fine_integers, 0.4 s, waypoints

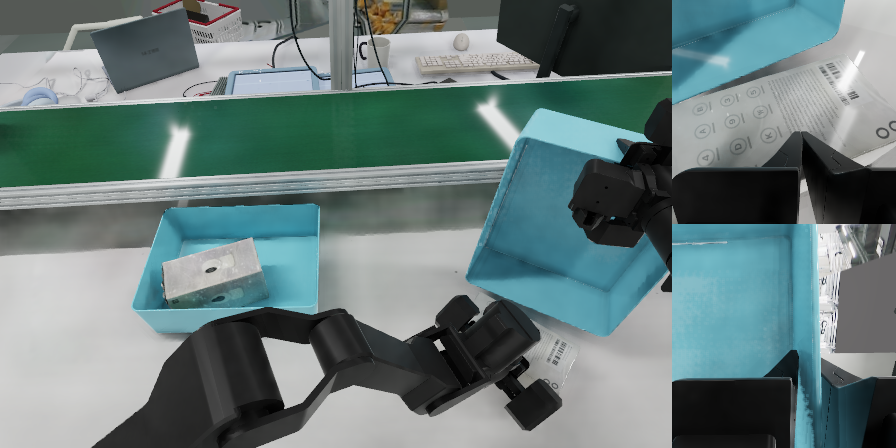R 400 -334 363, 99 -12 -12, 11 -8 99, 2. L 256 -225 97, 42 -67 -62, -86 -50 -4, 0. Camera -20 26 715, 66 1 -75, -2 -100 -3
40027,-33381,36295,14046,11603,11114,154,25625,-22501,9659,21640,-12776,10858,0

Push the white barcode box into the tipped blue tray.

39827,-33201,33631,14047,11600,11082,0,25349,-22091,8835,21801,-12897,10683,0
